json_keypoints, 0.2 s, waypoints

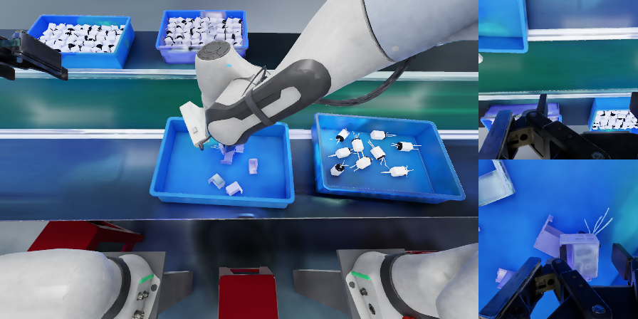R 410 86 49, -1 -2 -100, 92 40 -2, 52. L 344 399 387, 44 2 -90, -1 100 2, 88. Camera 35 52 655, 46 -2 -89, -1 -100 2
{"right": {"points": [411.5, 88.1, 169.0, 376.8, 71.7, 49.7, 442.9, 100.7, 48.3]}, "left": {"points": [291.1, 397.1, 494.5, 343.4, 453.2, 387.6, 344.3, 345.6, 385.8]}}

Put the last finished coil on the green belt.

{"right": {"points": [407.0, 81.3, 167.9, 373.5, 67.4, 48.0, 439.4, 96.0, 47.7]}, "left": {"points": [291.1, 397.1, 494.5, 343.3, 453.3, 387.6, 344.3, 345.5, 385.8]}}
